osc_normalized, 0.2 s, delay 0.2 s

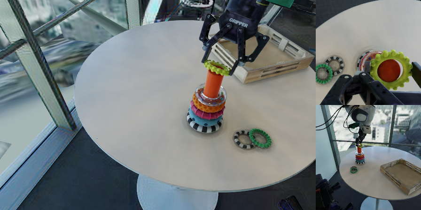R 574 178 206, -10 41 -91, 89 45 11, 66. Camera 285 501 500, 61 -34 -72, -49 -87 0

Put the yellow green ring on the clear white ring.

[0.000, -0.002, -0.026, -0.093, -0.025, -0.002, 0.41]
